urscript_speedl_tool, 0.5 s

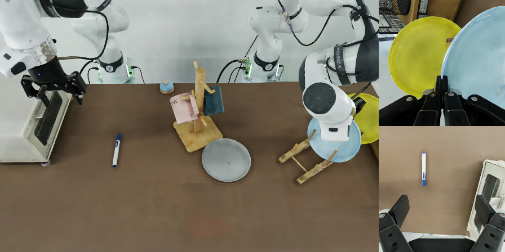R -353 577 499, 1 100 -3, -100 1 -10, 88. L 523 670 526, 66 66 35, -58 75 -31, 3. Camera 892, 1 81 59, 100 -1 0

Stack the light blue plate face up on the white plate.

speedl(in_tool([0.000, 0.000, 0.000, 0.00, 0.00, 0.00]), a=5) # right
rq_move(0) # right
speedl(in_tool([0.000, -0.124, -0.079, 0.00, 0.00, 0.00]), a=5) # left
rq_move(255) # left
